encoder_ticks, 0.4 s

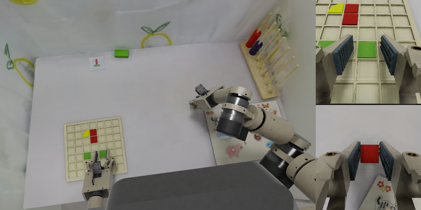R joints 155 -102 35 85 24 -103 -145, 415 -152 53, 30 17 -94, 49 -87 0, 24. L joints 82 91 -15 -105 56 88 -70, 266 219 23, 75 2 -66, 3 -100 0, 36. Camera 133 30 904, 32 -4 -95, -13 -99 0
3816,884,2447,3017,2325,873,399,24,2984,3079,1882,853,2686,3044,1250,36

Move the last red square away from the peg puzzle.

3782,789,2387,2968,2267,882,459,19,2984,3079,1882,853,2686,3044,1250,36
